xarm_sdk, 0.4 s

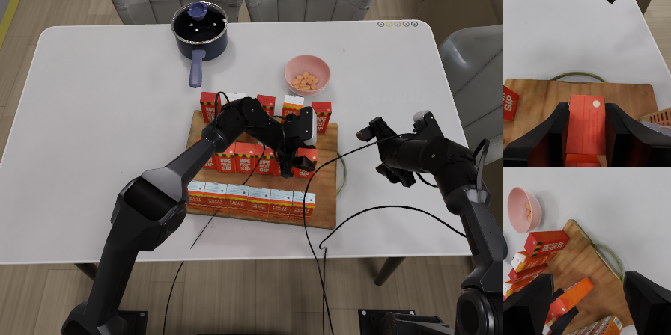R 359 -264 166, 51 22 -84, -66 -52 -54, 71. L 373 -134 107, -9 -69 -71, -99 13 1, 30. Camera -9 -1 863, 43 0 -90, -1 -100 0
right.set_servo_cartesian([358.9, -263.6, 165.7, -147.3, -6.9, -56.1])
right.set_gripper_position(754)
left.set_servo_cartesian([372.9, -133.7, 107.3, 179.4, -44.4, -96.8])
left.set_gripper_position(319)

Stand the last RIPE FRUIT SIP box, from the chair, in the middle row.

right.set_servo_cartesian([358.8, -263.5, 165.6, -147.3, -7.0, -56.2])
right.set_gripper_position(757)
left.set_servo_cartesian([371.6, -127.8, 100.7, 179.1, -43.8, -97.0])
left.set_gripper_position(567)
